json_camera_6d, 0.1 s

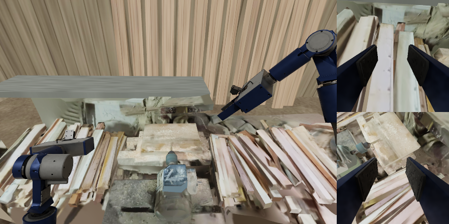R 203 3 579, -49 54 68, 50 -46 73, 42. L -354 117 650, -14 -1 99, 99 -9 14, 46. Base. Camera 494, 1 -85 -53
{"right": {"position": [0.203, 0.003, 0.579], "rotation": [-0.711, -0.702, 0.046, 0.501, -0.459, 0.734], "gripper": 0.042}, "left": {"position": [-0.354, 0.117, 0.650], "rotation": [-0.087, -0.996, -0.020, 0.986, -0.089, 0.140], "gripper": 0.046}, "base": [0.000, 0.000, 0.000]}

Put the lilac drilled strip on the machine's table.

{"right": {"position": [0.203, 0.003, 0.579], "rotation": [-0.712, -0.701, 0.047, 0.501, -0.459, 0.734], "gripper": 0.041}, "left": {"position": [-0.355, 0.117, 0.647], "rotation": [-0.087, -0.996, -0.020, 0.986, -0.089, 0.140], "gripper": 0.046}, "base": [0.000, 0.000, 0.001]}
